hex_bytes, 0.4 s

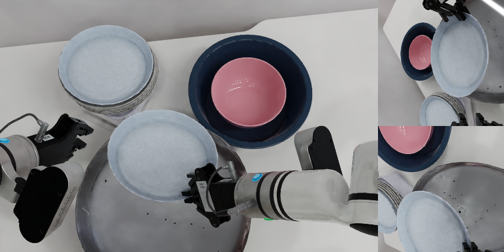R 2 715 135, -56 81 15, 30 37 -88, 4. L -164 681 219, 34 82 46, -47 57 -67, 20. Camera 939, 0 95 33, 100 0 0

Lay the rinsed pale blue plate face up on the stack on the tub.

9536918C990D98E642FFFA2F84F8E889B8408A6AD3
